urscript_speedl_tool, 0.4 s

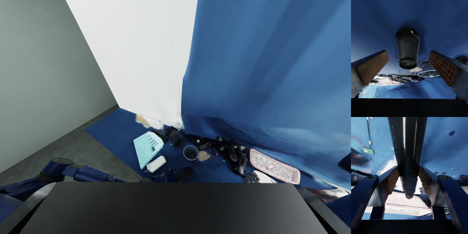R 707 833 51, 4 94 34, -99 -1 13, 38. L 29 815 199, 49 83 28, -49 -1 87, 74. Base. Camera 896, 1 71 71, 100 -1 0

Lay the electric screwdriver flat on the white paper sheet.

speedl(in_tool([-0.019, -0.009, 0.014, 0.00, 0.00, -0.02]), a=5) # right
rq_move(159) # right
speedl(in_tool([0.000, 0.000, 0.000, 0.00, 0.00, 0.00]), a=5) # left
rq_move(0) # left
set_base([0.000, 0.000, 0.000])
